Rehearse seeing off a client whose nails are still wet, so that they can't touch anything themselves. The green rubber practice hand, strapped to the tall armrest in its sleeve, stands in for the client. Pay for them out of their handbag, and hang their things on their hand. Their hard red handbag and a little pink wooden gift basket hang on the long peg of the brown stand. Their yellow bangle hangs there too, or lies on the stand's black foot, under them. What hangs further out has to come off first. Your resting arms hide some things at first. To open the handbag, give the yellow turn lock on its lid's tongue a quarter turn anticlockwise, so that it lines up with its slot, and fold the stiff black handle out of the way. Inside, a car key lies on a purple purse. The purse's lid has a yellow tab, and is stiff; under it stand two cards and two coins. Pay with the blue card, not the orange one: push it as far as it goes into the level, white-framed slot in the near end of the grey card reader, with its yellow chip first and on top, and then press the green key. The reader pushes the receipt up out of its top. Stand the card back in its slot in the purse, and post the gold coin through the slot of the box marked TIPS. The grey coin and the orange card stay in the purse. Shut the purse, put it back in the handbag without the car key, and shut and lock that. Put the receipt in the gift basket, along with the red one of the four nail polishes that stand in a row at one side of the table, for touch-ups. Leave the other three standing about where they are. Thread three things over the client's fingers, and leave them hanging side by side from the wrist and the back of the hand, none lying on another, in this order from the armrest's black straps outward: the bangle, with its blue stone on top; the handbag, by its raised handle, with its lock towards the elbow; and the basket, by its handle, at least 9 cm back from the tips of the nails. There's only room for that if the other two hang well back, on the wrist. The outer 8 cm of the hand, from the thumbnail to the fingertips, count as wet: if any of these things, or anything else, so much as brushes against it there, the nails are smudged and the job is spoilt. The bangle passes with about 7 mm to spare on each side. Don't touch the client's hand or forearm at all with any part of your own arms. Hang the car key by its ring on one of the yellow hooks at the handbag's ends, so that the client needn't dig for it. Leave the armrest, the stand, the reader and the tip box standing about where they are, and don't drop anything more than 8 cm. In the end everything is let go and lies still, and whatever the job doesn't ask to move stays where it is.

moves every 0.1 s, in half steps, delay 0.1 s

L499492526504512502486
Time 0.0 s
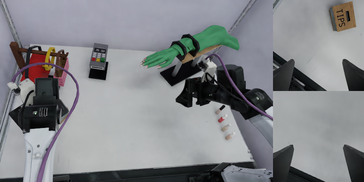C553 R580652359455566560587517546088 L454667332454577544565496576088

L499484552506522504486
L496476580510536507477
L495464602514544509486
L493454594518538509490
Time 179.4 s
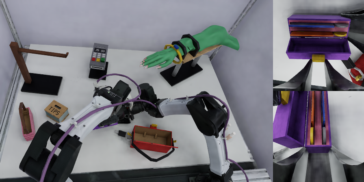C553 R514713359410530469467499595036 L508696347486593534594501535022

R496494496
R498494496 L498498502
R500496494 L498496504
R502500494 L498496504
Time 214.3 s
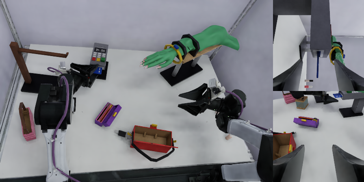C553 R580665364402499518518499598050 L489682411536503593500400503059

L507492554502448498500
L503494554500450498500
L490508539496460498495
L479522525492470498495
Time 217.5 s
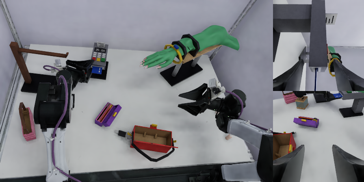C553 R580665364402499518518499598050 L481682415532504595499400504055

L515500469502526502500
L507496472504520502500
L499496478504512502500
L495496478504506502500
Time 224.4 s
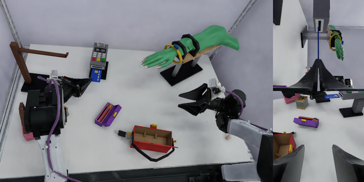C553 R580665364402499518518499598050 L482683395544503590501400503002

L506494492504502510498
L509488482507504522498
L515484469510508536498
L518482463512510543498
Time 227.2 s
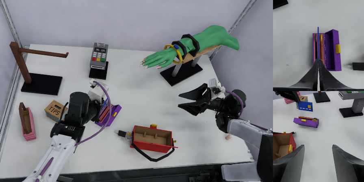C553 R580665364402499518518499598050 L502682356540542581590498456002

L494540498494496506498
L498536502496496504498
L500534504
L502528506
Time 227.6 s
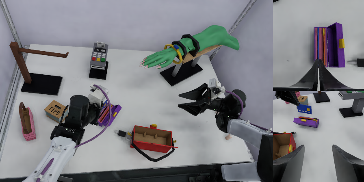C553 R580665364402499518518499598050 L501686355538545581590500457002

L502520506
L502514506
L502512506
L502514506
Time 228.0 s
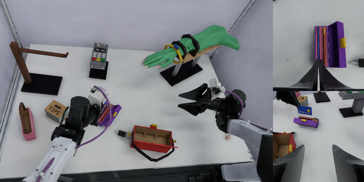C553 R580665364402499518518499598050 L501687355538544581590500457002

L502514504
L502514502
L502508502
hold
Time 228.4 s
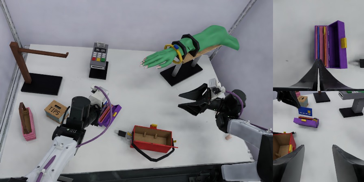C553 R580665364402499518518499598050 L501689356538545581591501458002

hold
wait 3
L502504500496500500498
L504510502
L502510502
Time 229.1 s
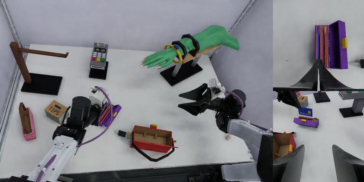C553 R580665364402499518518499598050 L501690356537546580591501458002

L502510502
L500508502498500500498
L500506502
L500506500
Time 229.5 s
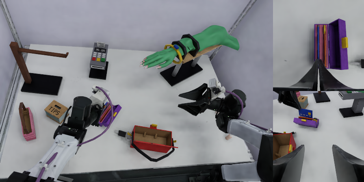C553 R580665364402499518518499598050 L502691356537548580591500458002

hold
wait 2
L500506500
L500512500
L500518500504500498498
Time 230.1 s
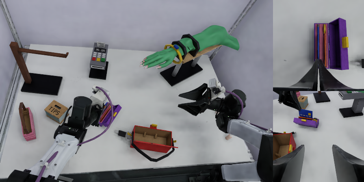C553 R580665364402499518518499598050 L502692356537548580591500458002

L500520498506500496498
L500518498510500494498
L498514498512500493498
L498520498508500496498
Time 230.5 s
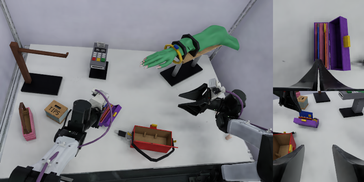C553 R580665364402499518518499598050 L502695356537545581591501458002

L500518500506500496498
L500512504504500496498
L500510504
L500510504
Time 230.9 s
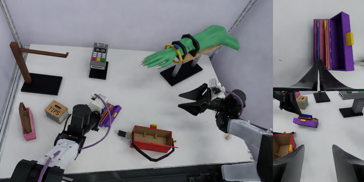C553 R580665364402499518518499598050 L502699355538543582591500458002

L500512502
L500514502
L500506502
hold
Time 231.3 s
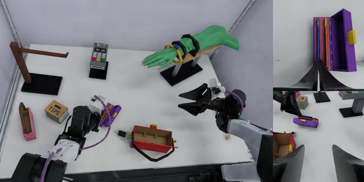C553 R580665364402499518518499598050 L502701356538543582591500458002

hold
hold
L500500500502502498514
L500500500502502498509
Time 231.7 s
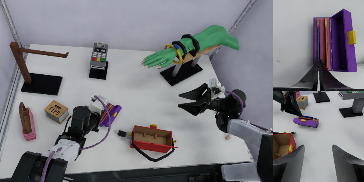C553 R580665364402499518518499598050 L502701356538542582591500458003

L500500500502502498508
hold
hold
L500504496
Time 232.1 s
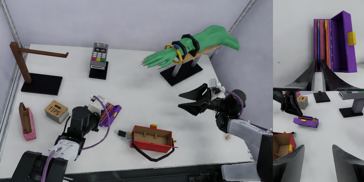C553 R580665364402499518518499598050 L502700356539541583590500457011

L500504496
L498504498
hold
L500482500
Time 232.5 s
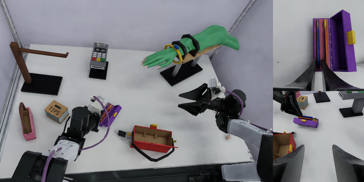C553 R580665364402499518518499598050 L502701356539541582590500457011

L502466502496500502500
L517462521488500507500
L530458545483500511500
L543468566475498513500
L543492560467496518500
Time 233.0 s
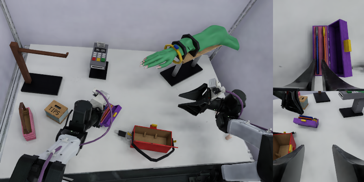C553 R580665364402499518518499598050 L505695360540544580590500456011

L526510539469494516500
L517510527471492515500
L513504521475492513500
L515496525479494513500
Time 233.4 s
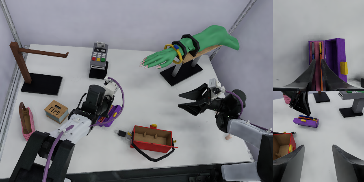C553 R580665364402499518518499598050 L510696367537557573590499456011

L515492523483496511500
L511494517487496511500
L509500512490496508500
L508504510492496508500
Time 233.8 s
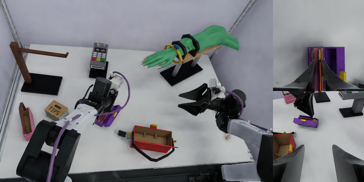C553 R580665364402499518518499598050 L513696371534565568590499457011

L506506510494496506500
L509502514496496506500
L509496516498498506500
L509490516
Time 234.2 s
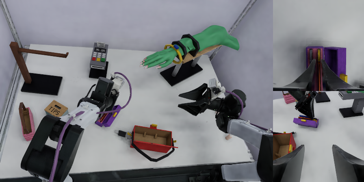C553 R580665364402499518518499598050 L513700371532568566590498457011

L507484514
L504482510
L504482510
L504482510
L504482510
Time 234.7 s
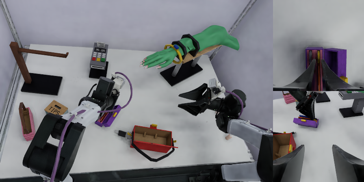C553 R580665364402499518518499598050 L513700372532569565590499457011

L504484510
L502492506
hold
hold
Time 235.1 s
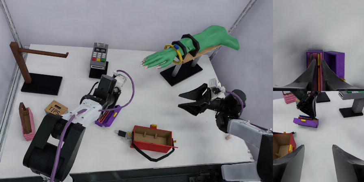C553 R580665364402499518518499598050 L514698373531568567591500458011

hold
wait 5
L502504500
L502510502
L500514502
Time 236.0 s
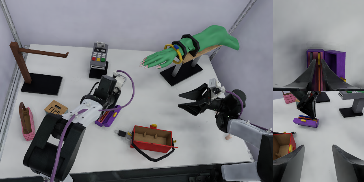C553 R580665364402499518518499598050 L514698373530569566591501458011

L500518502
L500518502
L500520500
L500520498
